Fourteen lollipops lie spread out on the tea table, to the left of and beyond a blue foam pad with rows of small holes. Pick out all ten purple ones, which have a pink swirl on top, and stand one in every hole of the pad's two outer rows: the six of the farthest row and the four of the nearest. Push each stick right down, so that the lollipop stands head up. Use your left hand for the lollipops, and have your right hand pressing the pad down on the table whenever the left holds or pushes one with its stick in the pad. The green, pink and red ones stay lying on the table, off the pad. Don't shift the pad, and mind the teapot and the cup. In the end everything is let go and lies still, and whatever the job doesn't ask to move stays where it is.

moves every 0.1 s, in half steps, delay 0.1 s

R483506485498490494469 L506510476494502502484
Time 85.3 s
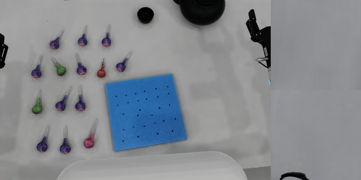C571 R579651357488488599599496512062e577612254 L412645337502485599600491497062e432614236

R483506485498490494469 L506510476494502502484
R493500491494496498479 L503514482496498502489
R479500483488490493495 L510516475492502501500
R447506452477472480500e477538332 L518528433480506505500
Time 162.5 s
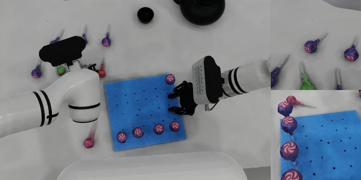C571 R523689307442581502502499600031e595598264 L459690334480583552594500535022e435592271

R506506496 L502500500500500500491
R506506496
R506506496
R504506496
R506506496
R506506496
R506506496
R506506496
R506506496
R506506496 L504476496500498496490
R506506496 L509452493503496490490
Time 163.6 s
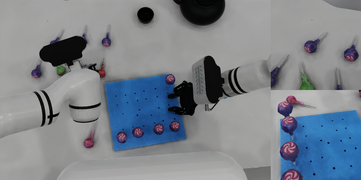C571 R523689307442581502502499600031e595598264 L460689334481583552594499535022e434592271

R506506496 L516438493510482465490
R506506496 L519438489514470443490
R506506496 L523446481511466429490e397526415
R506506496 L533450478509466420490e407544386
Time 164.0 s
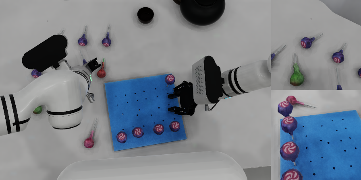C571 R523689307442581502502499600031e595598264 L466678332499583556583469547022e422591266

R506506496 L540460471501466416490
R506506496 L550466469496470414490
R506506496 L558468472483472415490
R506506496 L564474470473474416490e480508445
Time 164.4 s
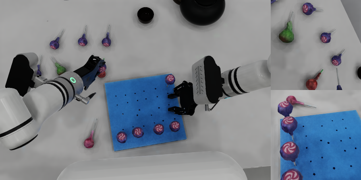C571 R523689307442581502502499600031e595598264 L478669326535573559538432562022e408597247

R506506496 L570476478461472425490e495502488
R506506496 L576484475446468430490
R506506496 L587484482439468444490
R504506496 L587492486435466454490
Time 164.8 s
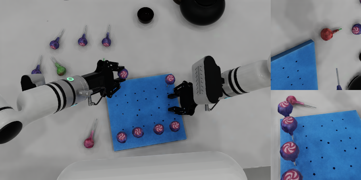C571 R523689307442581502502499600031e595598264 L494665320560566546483455588022e409598246

R506506496 L587500488440466466490e566538526
R506506496 L579510489445466476490e575544517
R506506496 L567520490463478486490
R506506496 L555522494477486490490
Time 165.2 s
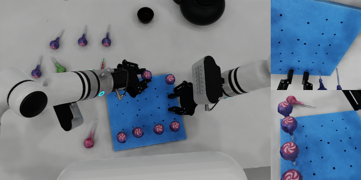C571 R523689307442581502502499600031e595598264 L508667319564569535458492590022e418602251

R506506496 L532522500490492495490
R506506496 L522520501
R506506496 L510514503
R506506496 L506508502
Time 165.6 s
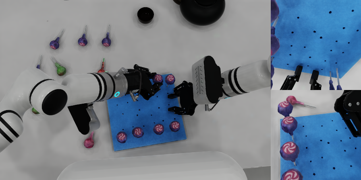C571 R523689307442581502502499600031e595598264 L514672318564569533454500589022e425605252

R506506496 L502502504
R506506496
R506506496
R504506496
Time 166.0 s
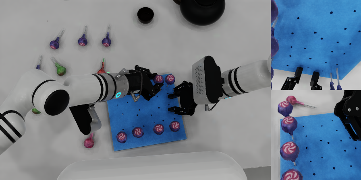C571 R523689307442581502502499600031e595598264 L514672319564569534454500589022e425605252

R506506496
R506506496
R506506496
R506506496
R506506496 L496502500
R506506496 L494506502
R506506496 L494508500
R506506496 L494510500
R506506496 L496508498
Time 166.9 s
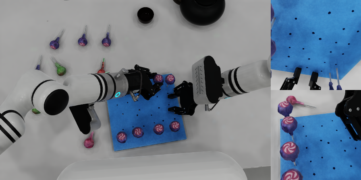C571 R523689307442581502502499600031e595598264 L514673319564569534454499589022e425605252

R506506496 L498508498
R506506496 L500506498e495492510
R506506496 L500506498e495492510
R506506496 L496504502
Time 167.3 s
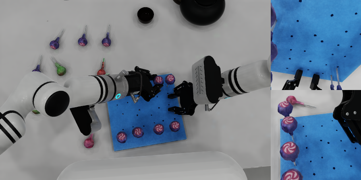C571 R523689307442581502502499600031e595598264 L514674319564569534454500589022e425605253

R504506496 L496504502
R506506496 L498504500
R506506496 L498504500
R506506496 L498504500
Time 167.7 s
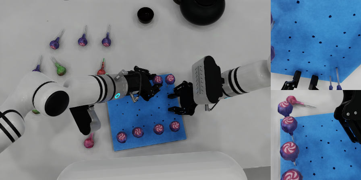C571 R523689307442581502502499600031e595598264 L513675319564569534454499589022e425604253

R506506496 L500506498
R506506496 L500506500
R506506496 L500506498e499494508
R506506496 L500508500e497494510
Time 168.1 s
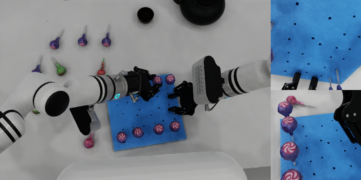C571 R523689307442581502502499600031e595598264 L514676319564569534454500589022e425604253

R506506496 L498508502
R506506496 L498508500
R506506496 L500508500
R506506496 L500506500
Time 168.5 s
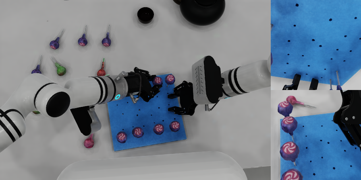C571 R523689307442581502502499600031e595598264 L514677319564569534454500589022e425604254

R506506496
R506506496
R506506496
R506506496
R506506496
R506506496
R506506496
R506506496 L500500500500500500516
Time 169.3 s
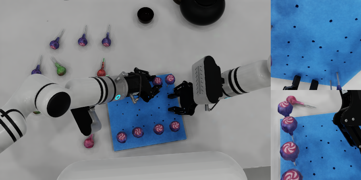C571 R523689307442581502502499600031e595598264 L514677319564569534454500589022e425604254

R506506496 L500500500500500500516
R506506496 L488488495500500500512
R506506496 L477478490
R506506496 L441472486504504506500
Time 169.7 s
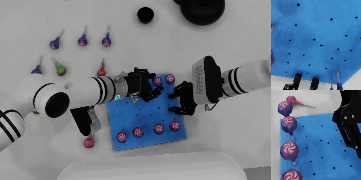C571 R523689307442581502502499600031e595598264 L513675318565569534454500589036e423603253

R506506496 L411468486507508509500
R506506496 L392476489529526524510
R506506496 L388486491544540539510
R506506496 L392492493551544547506e442470462
